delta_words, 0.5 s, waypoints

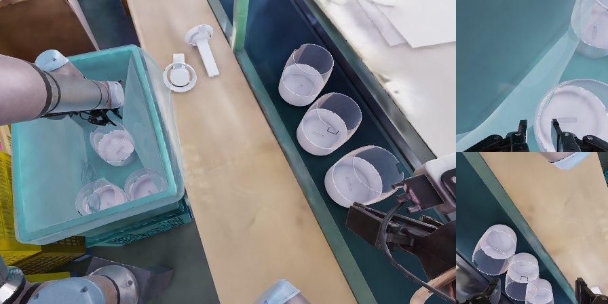R 242 325 54, 11 88 46, -98 2 20, 88. L -396 841 502, 25 97 -3, -49 10 -87, 31. Camera 740, 6 91 41, 100 -6 0

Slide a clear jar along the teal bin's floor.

R open 1 L right 6 down 48 away 3 tipaway 0 open 1
